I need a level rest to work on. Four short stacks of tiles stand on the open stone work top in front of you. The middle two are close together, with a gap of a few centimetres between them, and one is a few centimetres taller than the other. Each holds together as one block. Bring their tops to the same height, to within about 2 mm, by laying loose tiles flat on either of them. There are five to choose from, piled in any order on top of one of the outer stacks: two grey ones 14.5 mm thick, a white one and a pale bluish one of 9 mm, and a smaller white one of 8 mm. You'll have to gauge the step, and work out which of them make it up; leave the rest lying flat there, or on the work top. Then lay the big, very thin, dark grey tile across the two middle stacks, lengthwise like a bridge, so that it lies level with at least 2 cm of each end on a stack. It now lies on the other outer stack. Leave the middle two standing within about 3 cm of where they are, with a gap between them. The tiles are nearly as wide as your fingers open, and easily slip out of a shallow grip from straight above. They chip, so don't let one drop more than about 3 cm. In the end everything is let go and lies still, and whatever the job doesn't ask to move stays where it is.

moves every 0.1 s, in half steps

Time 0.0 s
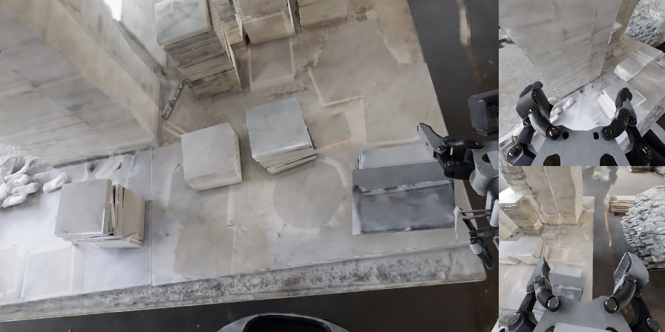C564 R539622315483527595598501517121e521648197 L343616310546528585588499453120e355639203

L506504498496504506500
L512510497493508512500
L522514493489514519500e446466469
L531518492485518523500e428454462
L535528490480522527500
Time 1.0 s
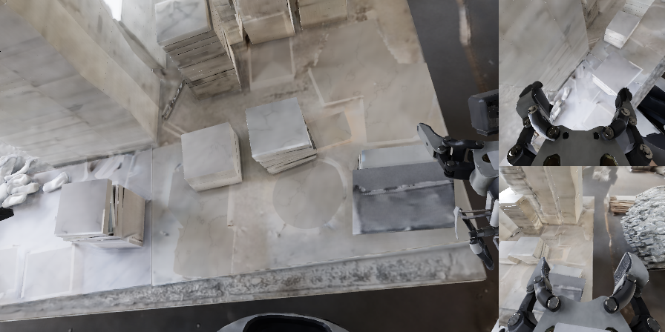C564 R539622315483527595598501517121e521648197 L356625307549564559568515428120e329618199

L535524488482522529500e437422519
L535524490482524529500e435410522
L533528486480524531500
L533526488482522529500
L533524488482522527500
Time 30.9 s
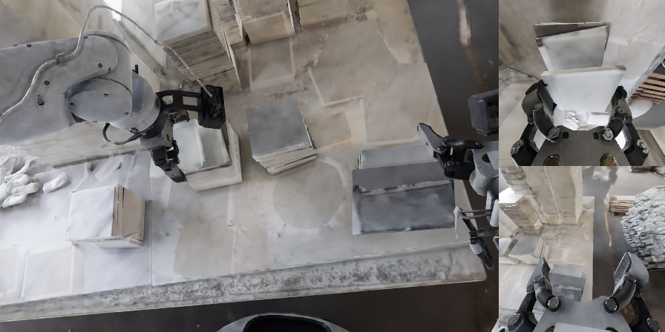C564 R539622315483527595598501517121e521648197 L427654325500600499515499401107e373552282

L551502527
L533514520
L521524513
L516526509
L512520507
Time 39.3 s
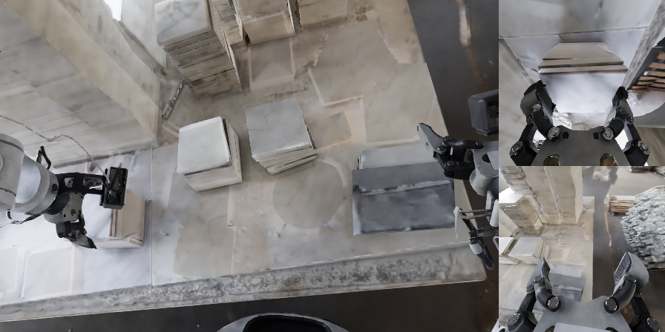C564 R539622315483527595598501517121e521648197 L380661299500600500506500400111e331551259

L502482502
L502480502
L502478502
L502484502
L502492500
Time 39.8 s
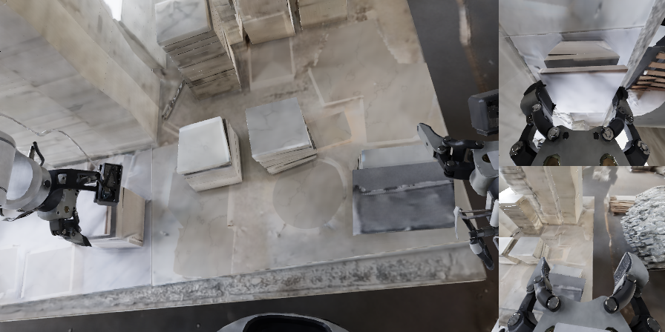C564 R539622315483527595598501517121e521648197 L380658299500600500506500400111e331549257

L502496500
L502496500
L502496502
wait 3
L519488511
L535478520
L550478533
L558482537500498502490
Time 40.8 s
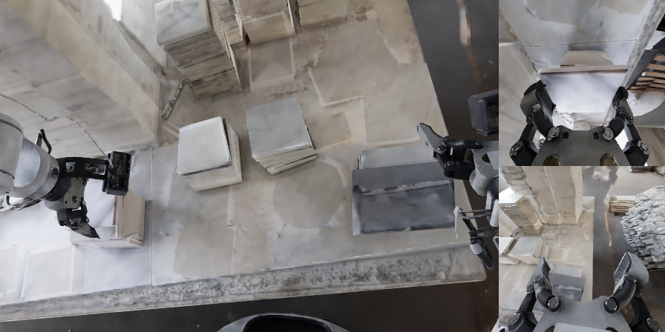C564 R539622315483527595598501517121e521648197 L387654302500600499506499400111e336547262

L558486535
L558492537
L562500537502498500490
L566502540502496500490
L543502524
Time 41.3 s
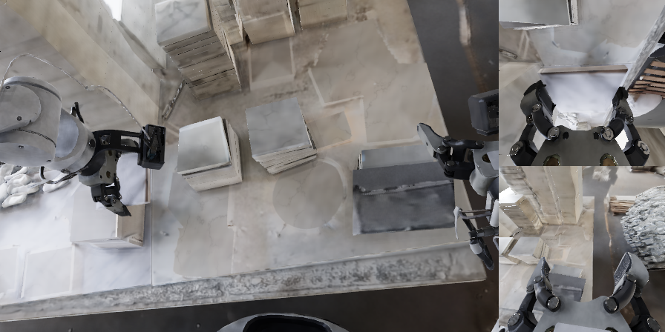C564 R539622315483527595598501517121e521648197 L402652311500600500509500400111e350545272

L543502526
L552502531500496500490
L566500538
L543502526
L545502527500498500490
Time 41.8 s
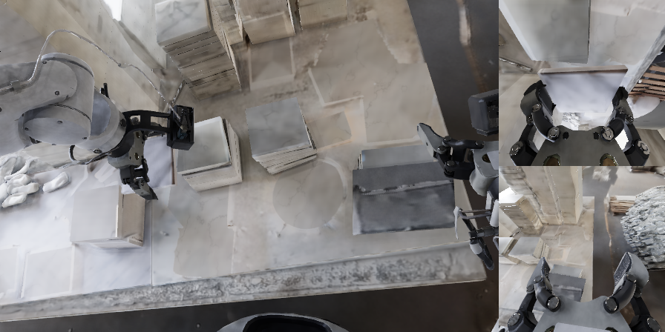C564 R539622315483527595598501517121e521648197 L414652317500600500510500401111e360547277

L554502531500496502490
L568500538
L545502527500498500490e535522516
L543502526e535526516
L548504529500496500490
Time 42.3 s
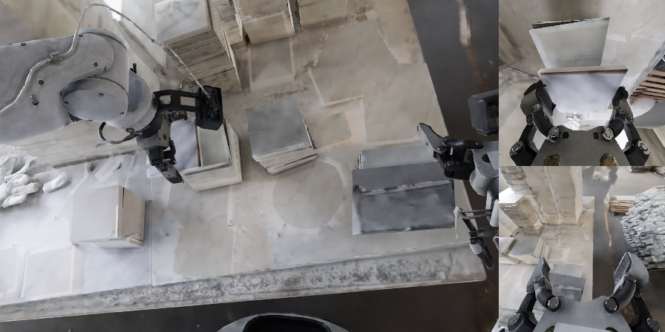C564 R539622315483527595598501517121e521648197 L427652325499600499513500401111e372552282

L555502527
L535514520
L523524515
L516526509500498500490
L512520507
